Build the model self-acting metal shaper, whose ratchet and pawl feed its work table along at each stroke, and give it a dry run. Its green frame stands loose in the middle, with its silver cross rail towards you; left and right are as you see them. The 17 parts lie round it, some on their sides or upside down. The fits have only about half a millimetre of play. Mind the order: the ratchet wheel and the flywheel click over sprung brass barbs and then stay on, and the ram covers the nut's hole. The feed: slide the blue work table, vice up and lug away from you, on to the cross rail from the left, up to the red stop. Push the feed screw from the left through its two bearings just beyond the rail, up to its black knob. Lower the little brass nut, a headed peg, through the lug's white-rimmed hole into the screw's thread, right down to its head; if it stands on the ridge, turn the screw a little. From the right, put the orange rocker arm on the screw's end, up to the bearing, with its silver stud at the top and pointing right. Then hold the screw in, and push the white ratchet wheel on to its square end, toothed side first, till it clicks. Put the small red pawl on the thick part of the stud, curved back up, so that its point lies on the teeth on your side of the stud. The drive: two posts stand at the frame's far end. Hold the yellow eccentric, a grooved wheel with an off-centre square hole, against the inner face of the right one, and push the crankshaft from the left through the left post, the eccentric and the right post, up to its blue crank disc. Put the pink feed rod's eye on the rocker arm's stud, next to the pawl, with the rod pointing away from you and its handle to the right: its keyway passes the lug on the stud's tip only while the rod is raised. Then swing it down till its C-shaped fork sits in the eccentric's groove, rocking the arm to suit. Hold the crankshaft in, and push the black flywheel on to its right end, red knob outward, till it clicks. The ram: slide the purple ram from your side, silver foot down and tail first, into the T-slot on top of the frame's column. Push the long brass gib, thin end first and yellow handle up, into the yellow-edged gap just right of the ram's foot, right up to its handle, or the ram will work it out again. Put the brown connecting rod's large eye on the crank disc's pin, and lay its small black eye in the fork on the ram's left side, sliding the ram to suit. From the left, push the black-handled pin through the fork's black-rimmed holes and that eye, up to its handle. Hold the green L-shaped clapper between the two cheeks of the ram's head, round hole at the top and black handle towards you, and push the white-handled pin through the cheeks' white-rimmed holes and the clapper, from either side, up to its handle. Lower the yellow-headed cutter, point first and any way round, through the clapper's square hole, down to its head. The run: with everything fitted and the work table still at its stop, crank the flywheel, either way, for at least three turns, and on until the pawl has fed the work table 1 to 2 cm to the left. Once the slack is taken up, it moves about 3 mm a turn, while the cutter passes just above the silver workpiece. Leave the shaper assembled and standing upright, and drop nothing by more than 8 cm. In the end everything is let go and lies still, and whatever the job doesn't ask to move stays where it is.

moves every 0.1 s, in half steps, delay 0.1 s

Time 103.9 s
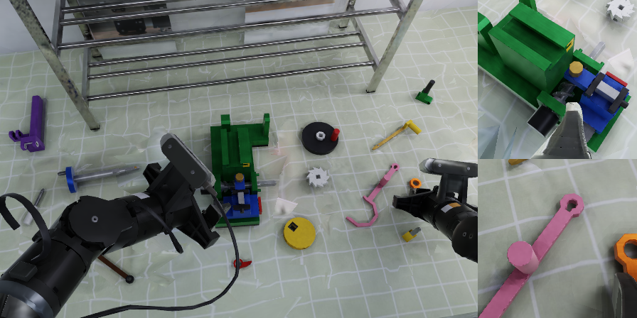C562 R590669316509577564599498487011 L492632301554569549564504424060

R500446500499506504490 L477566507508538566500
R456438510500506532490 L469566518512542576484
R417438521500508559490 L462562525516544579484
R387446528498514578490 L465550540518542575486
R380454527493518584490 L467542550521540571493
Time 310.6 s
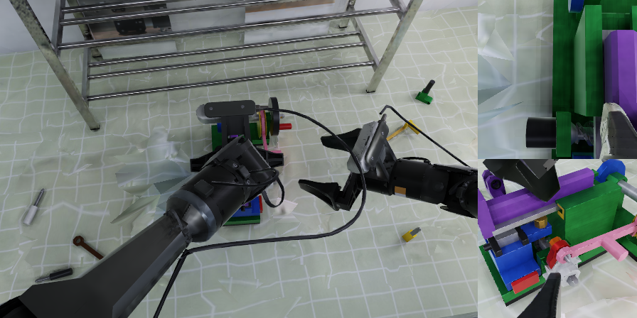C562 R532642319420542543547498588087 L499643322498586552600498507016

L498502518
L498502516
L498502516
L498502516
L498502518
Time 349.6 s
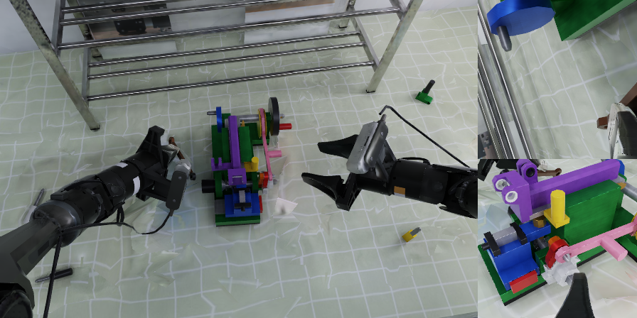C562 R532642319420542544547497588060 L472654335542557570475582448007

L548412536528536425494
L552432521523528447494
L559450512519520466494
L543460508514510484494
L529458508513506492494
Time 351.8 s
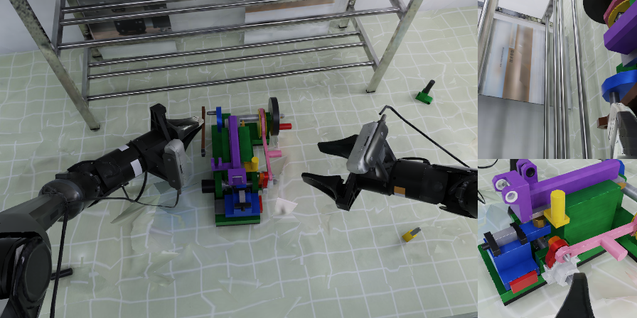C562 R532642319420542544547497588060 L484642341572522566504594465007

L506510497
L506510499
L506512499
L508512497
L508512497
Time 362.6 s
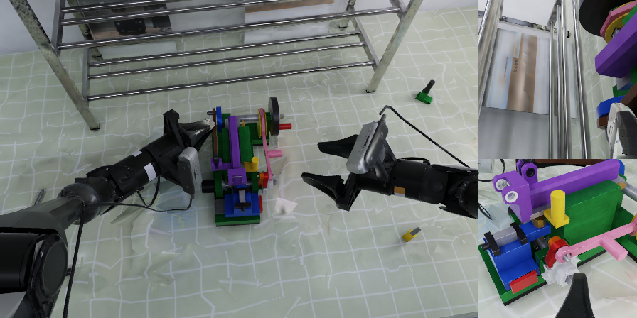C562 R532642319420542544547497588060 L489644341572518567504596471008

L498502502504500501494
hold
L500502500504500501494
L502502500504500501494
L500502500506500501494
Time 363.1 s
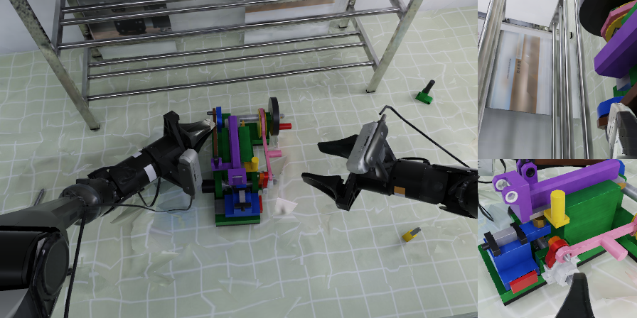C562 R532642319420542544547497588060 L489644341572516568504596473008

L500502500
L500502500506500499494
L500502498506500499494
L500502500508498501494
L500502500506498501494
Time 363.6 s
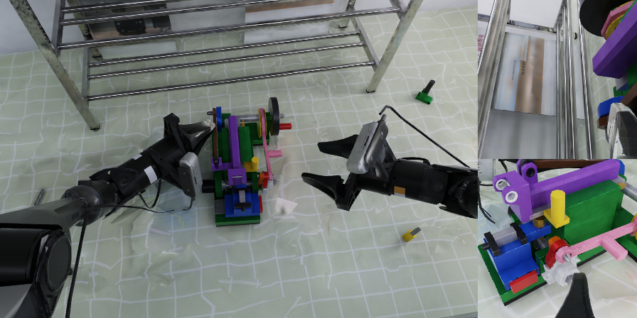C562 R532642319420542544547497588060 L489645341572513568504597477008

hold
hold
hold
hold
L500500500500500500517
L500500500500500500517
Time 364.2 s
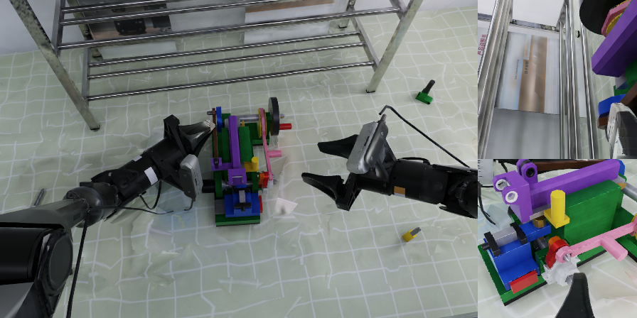C562 R532642319420542544547497588060 L489645341572512569504598479009

L500500500500500500512
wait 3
L493502493
L486502486
L473500474
L462494467
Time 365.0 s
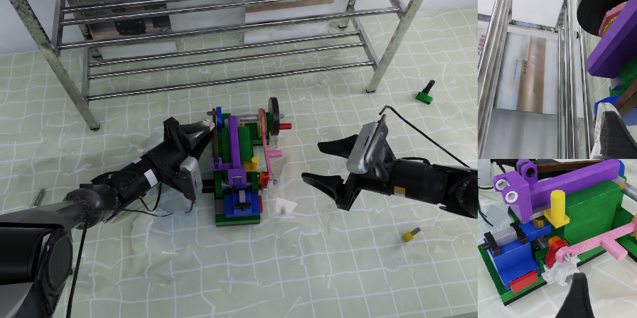C562 R532642319420542544547497588060 L488645340572512569504598478022

L454490468500498502500
L454490468498496502500
L449496491486486498500
L444502513476476495500
L425510531461462487500
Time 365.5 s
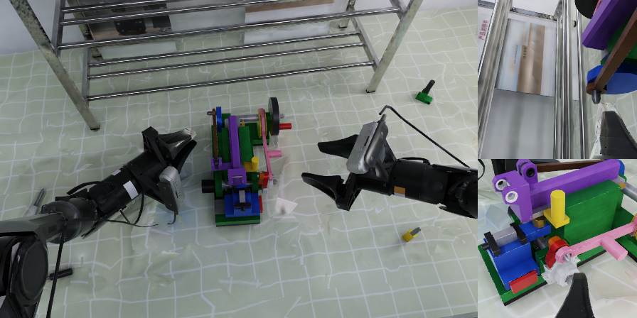C562 R532642319420542544547497588060 L480645335568514572506597475022

L406516540452448482500
L388518540447438475500
L380518535446432469500
L378518522448430465505
L377516514453430462505
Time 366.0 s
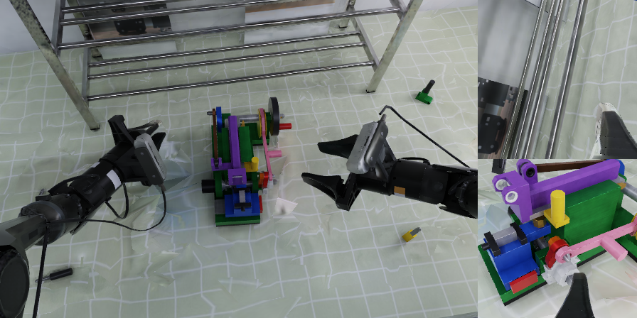C562 R532642319420542544547497588060 L461648342543532585532582453023

L379512502457428460500
L382512493459428458500
L387508483463426457500
L390508474466426455500
L398506464469424456500
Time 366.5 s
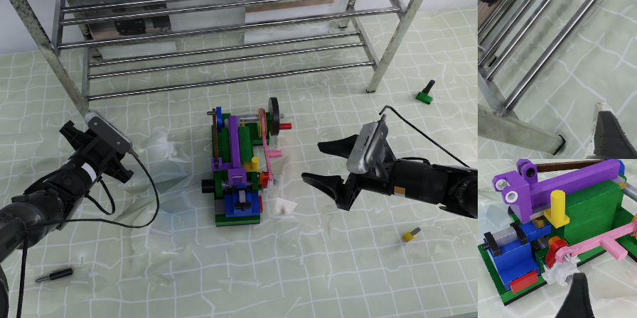C562 R532642319420542544547497588060 L439652341511551585574553459027

L402504459472424454500
L411504452474424454505
L416502445476424452505
L425500440480422455500
L430498436482422455500
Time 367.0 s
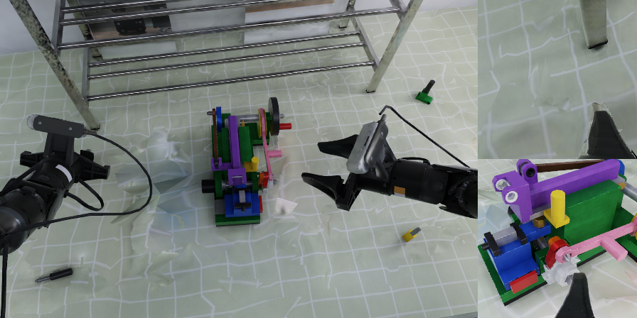C562 R532642319420542544547497588060 L422655331487568572598521497031

L440496432484422456500
L447496427484420456500
L460494422486420456500
L466494419486420456500
L477494416485420458500
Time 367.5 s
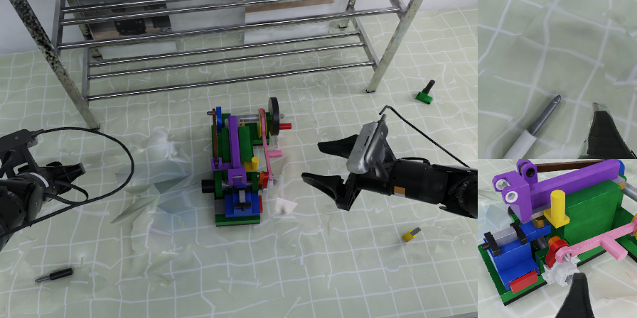C562 R532642319420542544547497588060 L412656316476582551587495548031

L485494413485420458500
L495490413485418460500
L501488411483418459500
L512486409483418461500
L520484410481420461500
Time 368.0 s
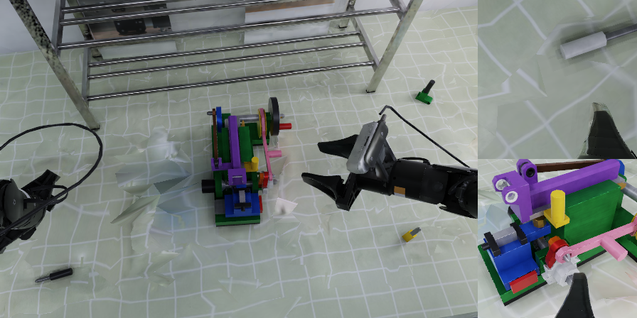C562 R532642319420542544547497588060 L412656298479594528544484588031

L530484409481420461500
L536484408479420463500
L541496415476424465500
L545510417474428466500
L532532440481450477500
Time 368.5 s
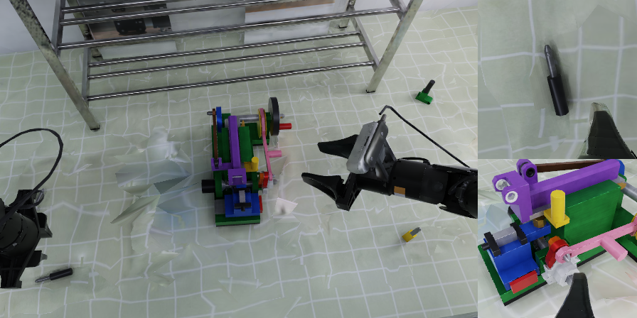C562 R532642319420542544547497588060 L420654282494599508489491599031

L517546460487470488500
L505536478493488495500
L497520490496494499500
L497508494
L497504492
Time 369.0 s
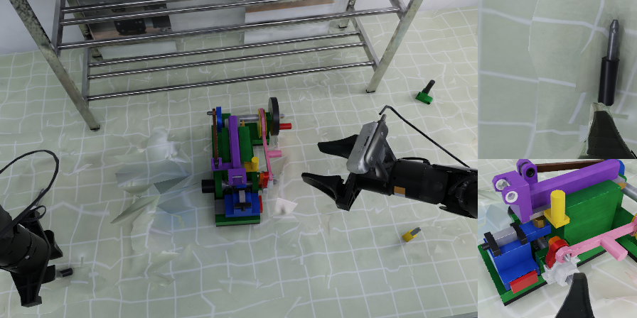C562 R532642319420542544547497588060 L423659276501600501472499596031

L497504492
L497504492
L497502492
L497502494
L497502496
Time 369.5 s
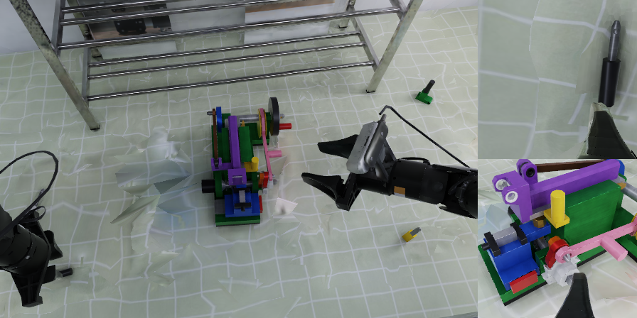C562 R532642319420542544547497588060 L423660276501600501471499596031

hold
hold
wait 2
L500516500
L500530500
L499536504
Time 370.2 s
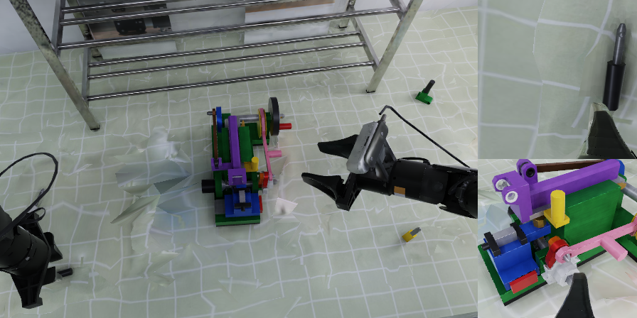C562 R532642319420542544547497588060 L423661275501600500471501596031

L499532508
L499526508
L501520506
L501518506
L501518506
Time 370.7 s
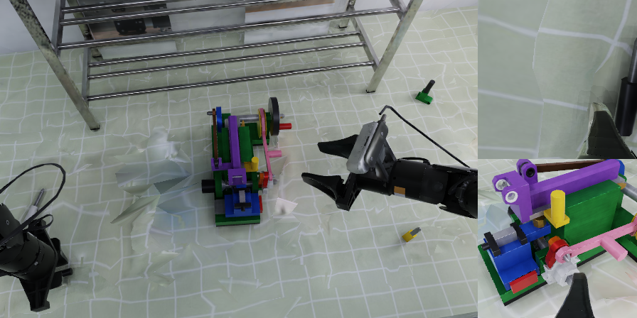C562 R532642319420542544547497588060 L423667275501600499470501595031

L501512506
L501512504
L501512504
L501508504
L501504506
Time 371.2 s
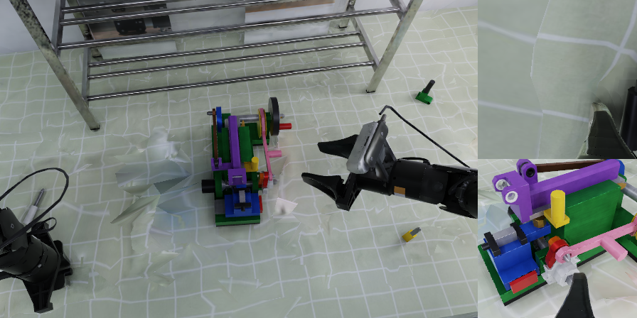C562 R532642319420542544547497588060 L423670275501600499470501595031

L501504504
L501504504
L501504506
L501504506
L501504504
L501504504
L501504506502500500469
L501504506502502500469
L504504503502502500483
L504504501500500498490
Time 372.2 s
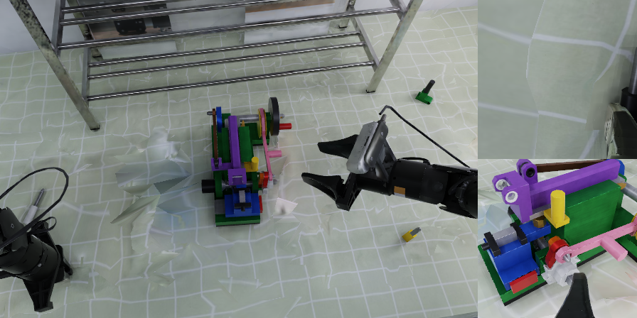C562 R532642319420542544547497588060 L423670275501600500470500595011

L504504501500500498490
L502502500500500500490
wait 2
L504502501
L502502500
L502502500
L502502500
L504502501
L504502501
L502476502500504500490
L501450504
L500436516503532508490
L498428528506560517490
L499442538507580525490
L499456542507588527490
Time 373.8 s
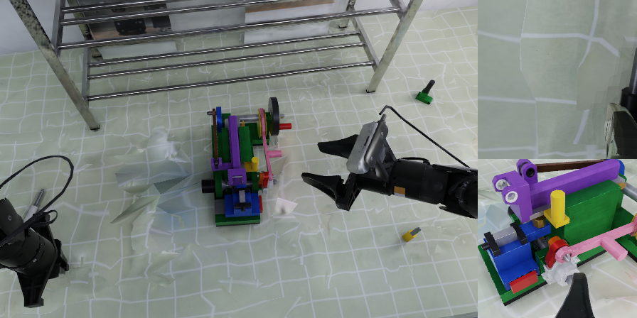C562 R532642319420542544547497588060 L423663277497600501488499599011

L502464547506588529490
L503466551506590529490
L507466557508590529490
L510464562510588530490
L516462565510588530490
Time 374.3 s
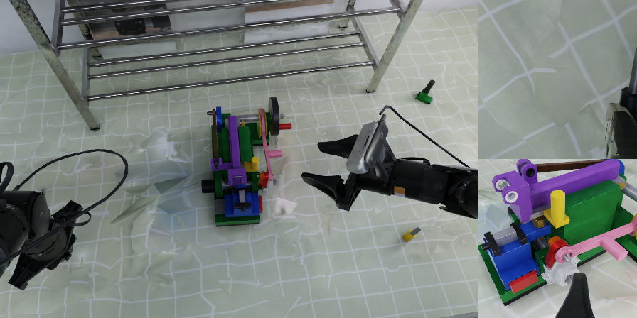C562 R532642319420542544547497588060 L424660284482598507548503588011

L520460565508588531490
L526460566508588531490
L530458566508588531490
L536456567508588533490
L540454568508588533490
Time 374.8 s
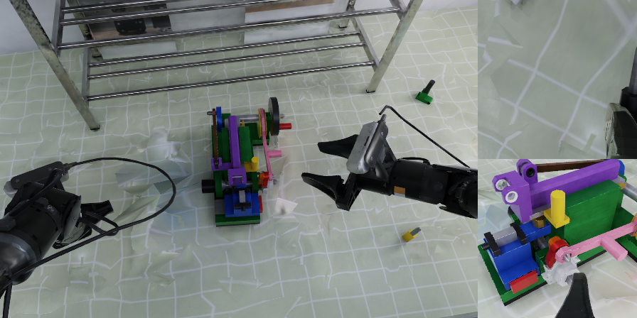C562 R532642319420542544547497588060 L428657294473594521588515545011

L546452566510586534490
L550452563510586534490
L558450562509586536490
L563448559509586536490
L567446557511584538490
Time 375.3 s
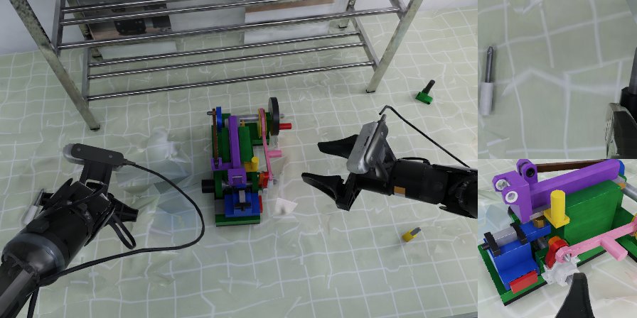C562 R532642319420542544547497588060 L438653304472588538593535487011

L572446554513584538490
L578444551513584538490
L583444547513584538490
L587444542515582538490
L592444538517582539490
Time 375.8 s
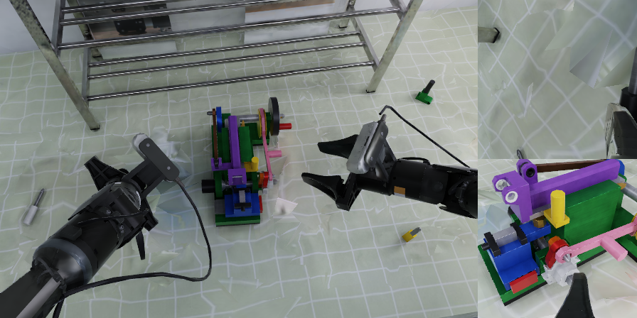C562 R532642319420542544547497588060 L453648312479581555559555441011

L599446533517576539490
L603448528517574537490
L592460524515552524490
L578474518512532514490
L549482514509514505490
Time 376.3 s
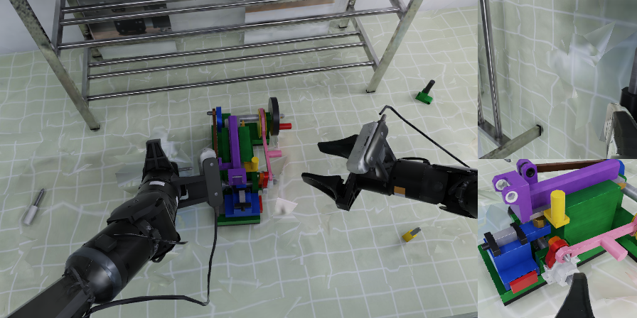C562 R532642319420542544547497588060 L471644317491574567511568427011

L526480514508504501490
L509478511506498499490
L505476511506498499490
L503476510506498499490
L503478510506498499490
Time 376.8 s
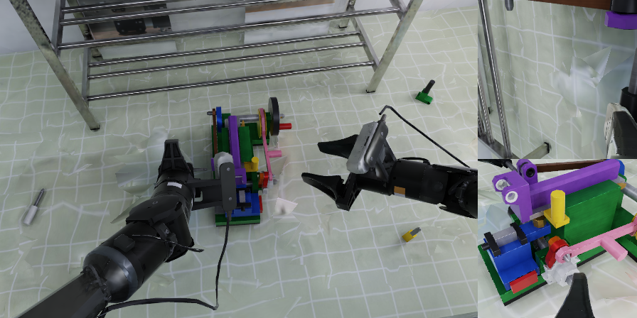C562 R532642319420542544547497588060 L476644317493573568506569428011

L503482508
L501486504
L500492502
L500494500
L500496500
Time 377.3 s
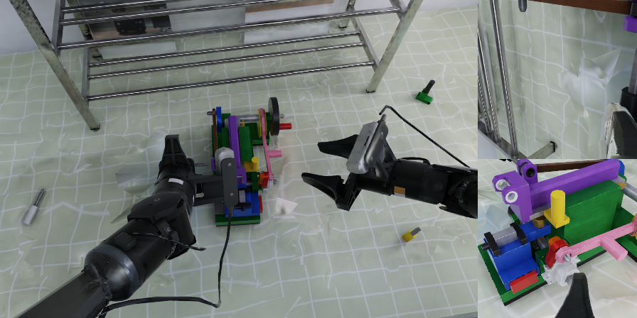C562 R532642319420542544547497588060 L476642318493571570507570429011

L500496500
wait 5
L502500500
L502498500499500504490
L504498501
hold
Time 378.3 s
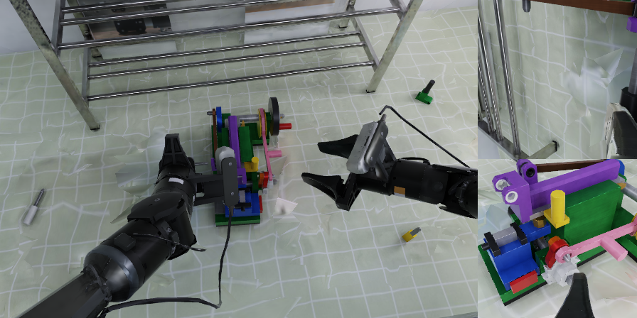C562 R532642319420542544547497588060 L477641318492571570507571429011

L504504501
L504506499
L504506499
L504508499
L504508501
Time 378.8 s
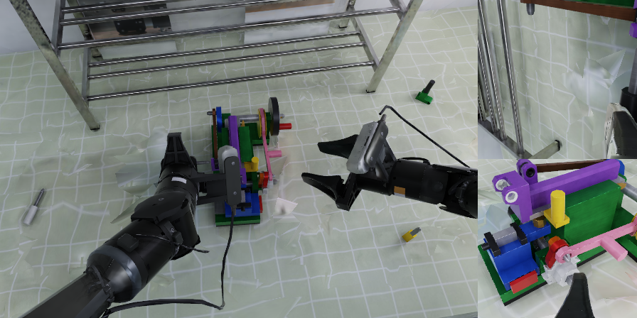C562 R532642319420542544547497588060 L477640318492570571506571430011

L504508501
L504510501
L504510501
L506510501
L508510499
